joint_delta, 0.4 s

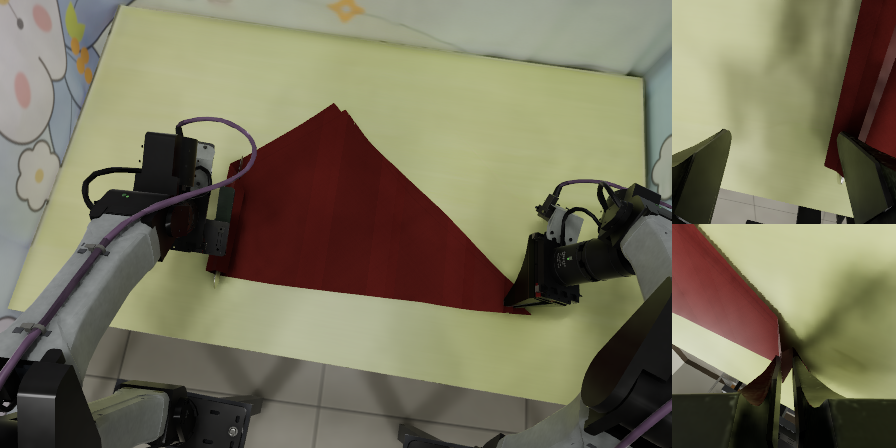R joints -20 115 71 -59 -25 -25, 269 -257 16, -5 46 -88, 2 -88 -47, 9. L joints 4 83 47 -34 -10 4, 267 271 51, 32 20 -93, 7 -98 -19, 87. Camera 88 -3 802, 30 6 -95, 18 -98 0

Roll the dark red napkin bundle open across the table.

R496495502506515492491 L490502501493513495500
